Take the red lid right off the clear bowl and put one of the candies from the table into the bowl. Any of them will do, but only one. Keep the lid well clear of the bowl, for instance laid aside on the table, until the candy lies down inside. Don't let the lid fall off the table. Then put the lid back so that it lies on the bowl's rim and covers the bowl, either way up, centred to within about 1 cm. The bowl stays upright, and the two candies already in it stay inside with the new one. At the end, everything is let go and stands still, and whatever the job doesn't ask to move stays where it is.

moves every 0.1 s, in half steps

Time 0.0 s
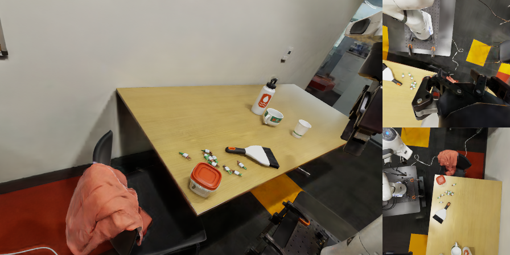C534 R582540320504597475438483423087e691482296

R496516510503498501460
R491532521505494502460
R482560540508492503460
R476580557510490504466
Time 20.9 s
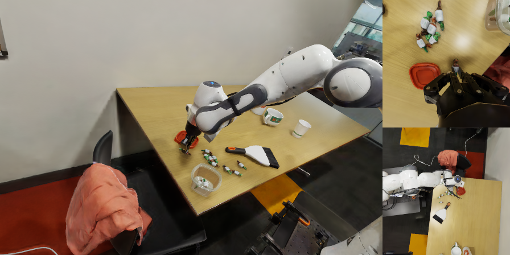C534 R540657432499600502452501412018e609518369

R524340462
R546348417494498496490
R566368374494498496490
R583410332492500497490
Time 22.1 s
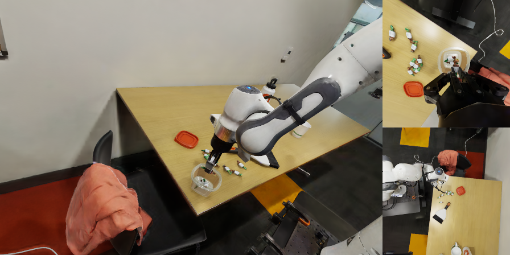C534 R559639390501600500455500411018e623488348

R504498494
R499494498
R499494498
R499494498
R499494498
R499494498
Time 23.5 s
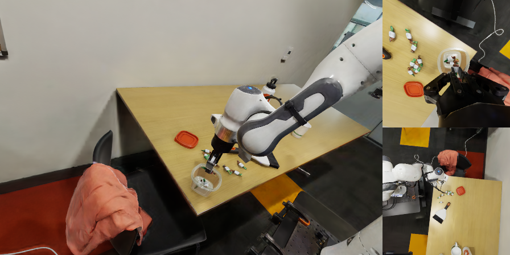C534 R559639390500600500454500411018e624488348

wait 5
R503518501
R506538504
R506558504
R503572507
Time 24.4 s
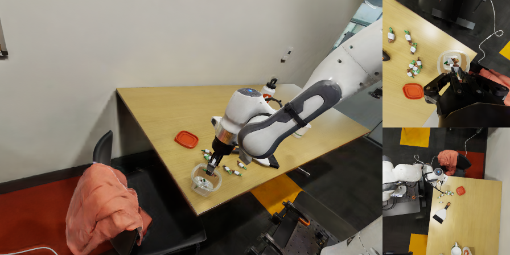C534 R561642389501600499455500411018e623489349

R499578509
R496566512
R493558514
R490548517
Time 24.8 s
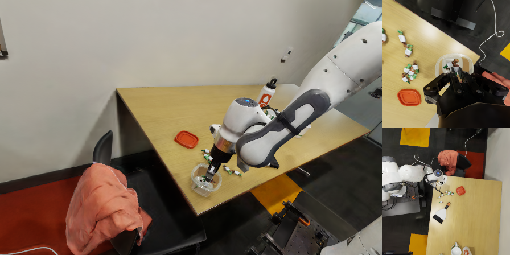C534 R562649388501600499455499411018e619493352

R486544519
R486542519
R486540519
R486540519
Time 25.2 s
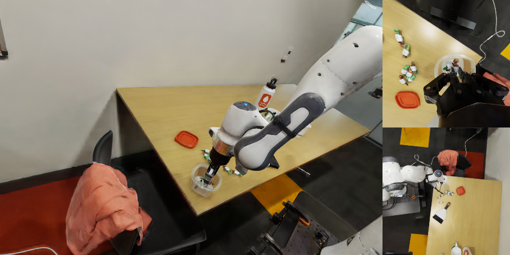C534 R562652388501600498455499411018e618495353

R486540519
R488538518
R488534518
R488528518
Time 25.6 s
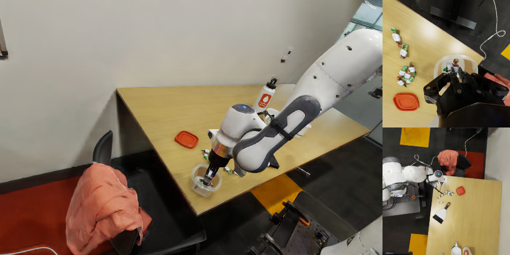C534 R562654388501600498455499411018e616496354

R488524518
R488522518
R488520518
R488520513
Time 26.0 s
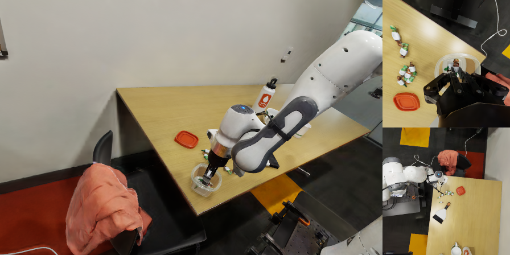C534 R562656390500600499454499411018e616498355

R490514508
R494508502
hold
hold
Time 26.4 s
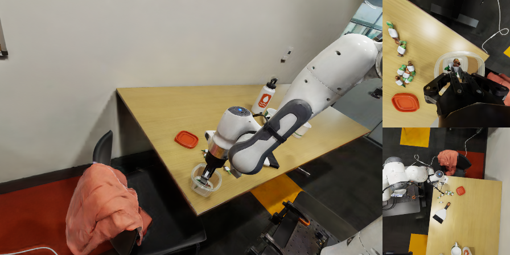C534 R560658391501600500455500411018e614499355

R502496499
R502496499
R502496499
R502496499
R502496499
R502496499
R502496499
R502496499
R502496499
R502496499
R502496499
R502496499
R504496498
R503498497
R505498496
R505500496
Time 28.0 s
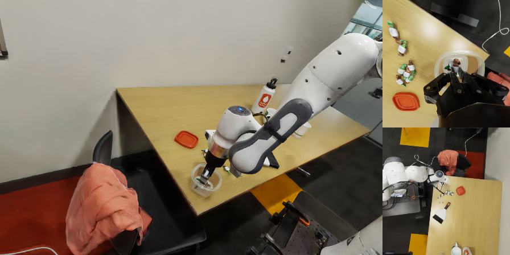C534 R560657391500600500454500411018e614499355

R505500496498500501514
R503500497498500501510
R502498499498500501510
hold
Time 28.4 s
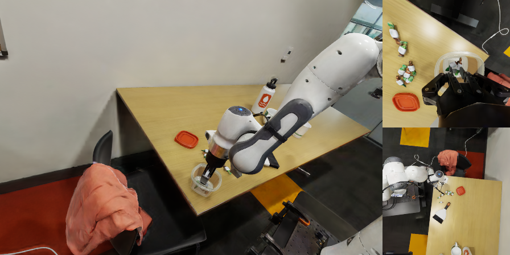C534 R561657391500600500454500411028e614499355

hold
hold
R498500496
R498502496
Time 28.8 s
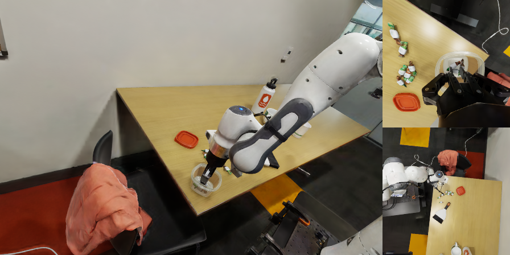C534 R561657391500600500454500411028e614499356

hold
hold
hold
R500480500
R500462500
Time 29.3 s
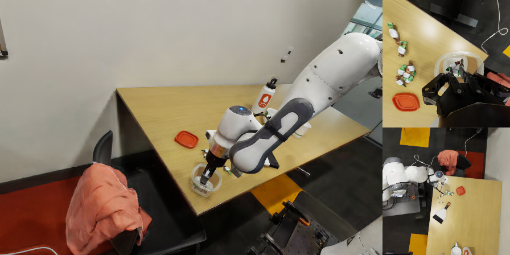C534 R560657391500600499454499411028e615498355

R500426500
R504398498
R495376524
R489364548
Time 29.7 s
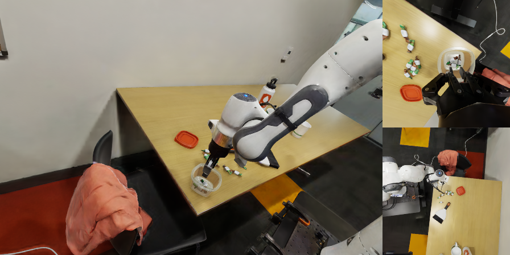C534 R559644393500600499454499411028e621492352

R472400596
R455442635
R440488660
R428520674499498498500
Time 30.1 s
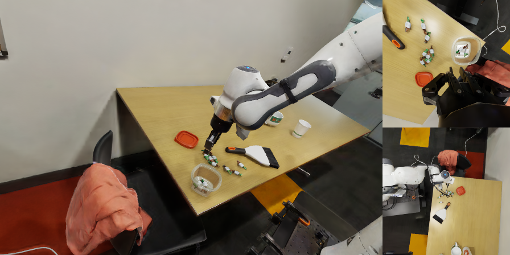C534 R555630410499600501455500411028e625490353

R420542681
R414554686
R416558676
R419560667497498497500
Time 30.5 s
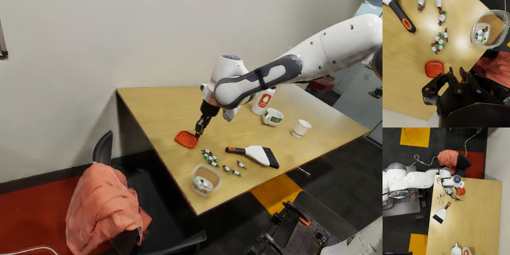C534 R548632431499600500455500411028e620501363

R431572634
R441584606
R456584567501498497500
R467580541
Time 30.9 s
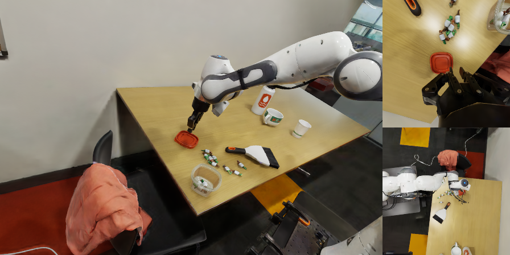C534 R541640448499600499456499410028e614517373

R477558524
R482536518
R484522515
R486516512
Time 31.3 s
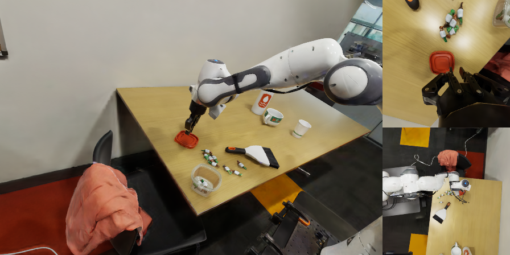C534 R540644449499600499456498410028e613521374

R489516509
R490518508
R491518506
R493514505
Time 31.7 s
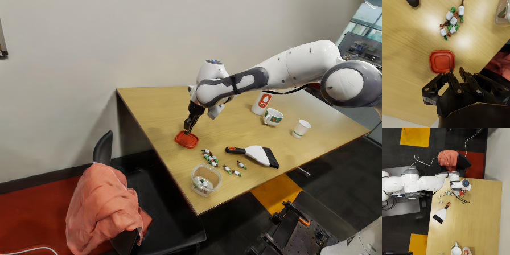C534 R539646450499600499456499410028e612523375

R497508503
hold
R501496502
R503494501
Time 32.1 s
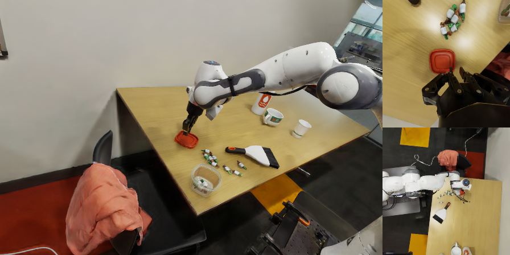C534 R538647450500600500457500410028e610525374

R504496498
R504498498
R503498497
R503498497
R503498497
R503498497
R503498497
R503498497
R503498497
R503498497
R503498497
R503498497
R503498497
R503512497498498501512
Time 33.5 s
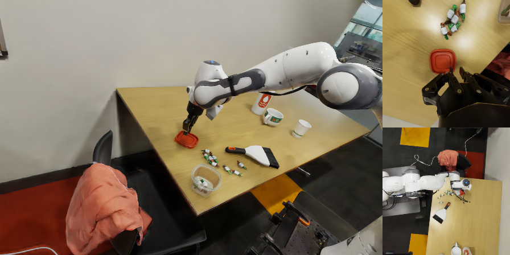C534 R538647450500600500456500410028e610525374

R501524497498498501512
R502544499500496500509
R499556503
R496556506
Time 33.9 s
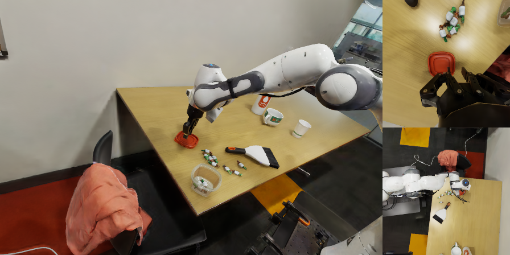C534 R540650449502600498456499410040e610525375

R492556512502496504500
R489552515504494505500
R487546520504494505500
R485540521504494505500
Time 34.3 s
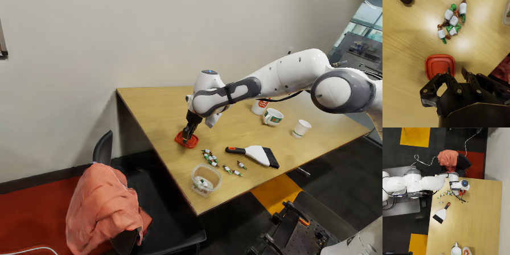C534 R541656447502600497456499410040e610529376

R483536522504494505500
R482534525504494505500
R482534525504494505500
R482532525504494505500
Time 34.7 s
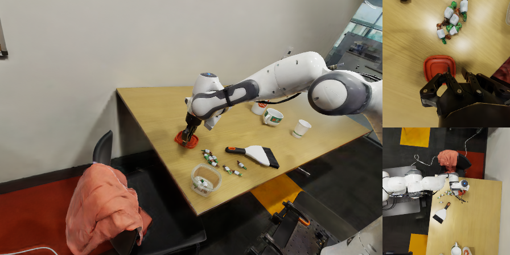C534 R541659447503600497456499410040e609530376

R482530525505494507500
R482528525507494506500
R482524525504494505500
R484520524504494505500
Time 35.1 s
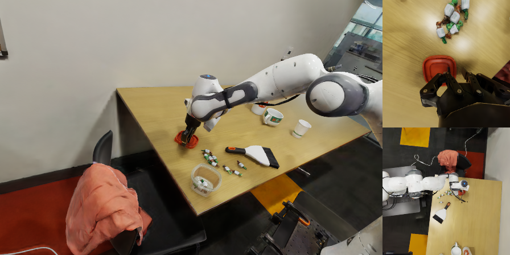C534 R541661447502600497456499410040e609532376

R484516524504494505500
R483516522504494505500
R483516522504494505500
R483516522504494505500
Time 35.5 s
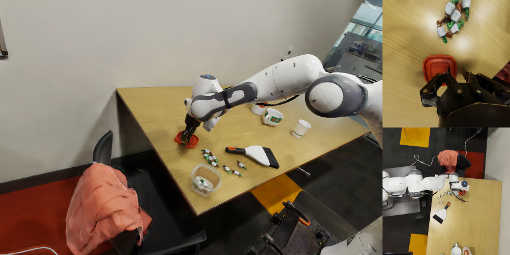C534 R540661448502600498457499410040e609533377

R486514519504494505500
R489510515503496503500
R492506507
R495500504
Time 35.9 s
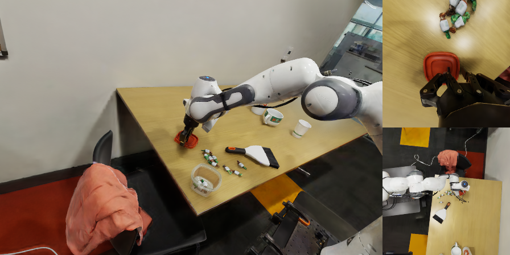C534 R539663450500600500458500409040e608535377

hold
hold
R500498496
R500498496
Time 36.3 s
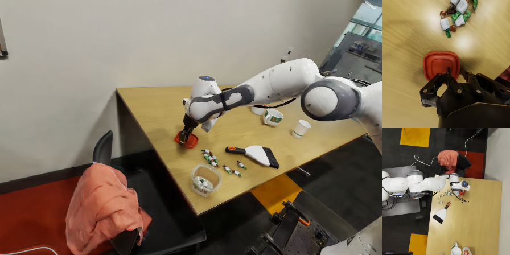C534 R538663451500600500459500409040e608536377

R503498497
R503498497
R504498498
R503498497
R503498497
R503498497
R503498497
R503498497
R503498497
R503498497
R503498497
R503498497500500500460
R503498497500500500460
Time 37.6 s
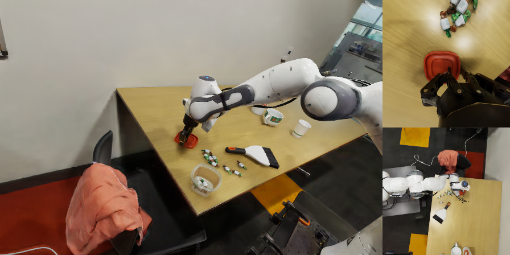C534 R538663451500600500459500409031e608536377

R503498497500500500464
R503500497499500498473
R504502498499500498477
R503504497499500498478
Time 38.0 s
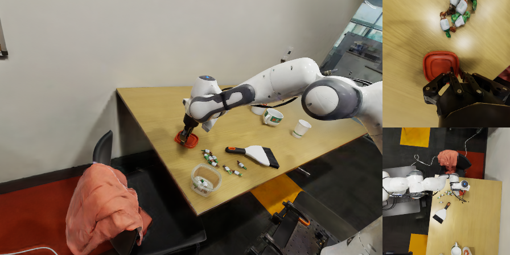C534 R539663450500600500459500409022e609535377

R501502497500500500478
R501502497500500500478
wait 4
R500486500
R500470500
R500438500
R497408503
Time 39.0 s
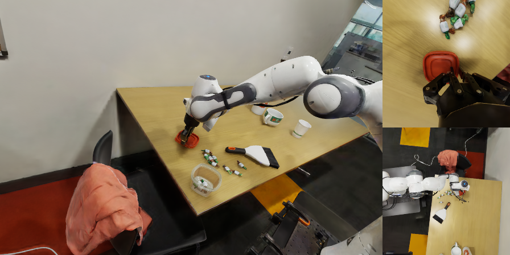C534 R539662450500600499459500409022e609534377

R501370491
R505346476
R520356427
R532374381497502497490
